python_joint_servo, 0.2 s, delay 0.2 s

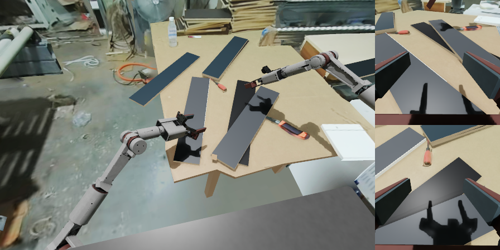R joints 166 -33 -158 -76 83 55 -4, 760 -476 124, 63 24 -74, 36 -93 1, 78. L joints -100 -102 136 -97 -23 49 25, 580 -158 104, 36 -85 -39, -92 -39 -1, 78. Torso joints 542. Base. Head -12 52. Camera 113 -11 696, 61 -13 -78, -20 -98 0
right.servo_j([2.889, -0.577, -2.761, -1.334, 1.444, 0.961, -0.076])
right.gripper.move(0.078)
left.servo_j([-1.738, -1.782, 2.379, -1.693, -0.401, 0.859, 0.434])
left.gripper.move(0.078)
torso.move(0.542)
base.move(0.000, 0.000, 0.000)
head.move(-0.209, 0.906)

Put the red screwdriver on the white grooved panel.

base.move(0.016, 0.011, 0.013)
head.move(-0.207, 0.905)
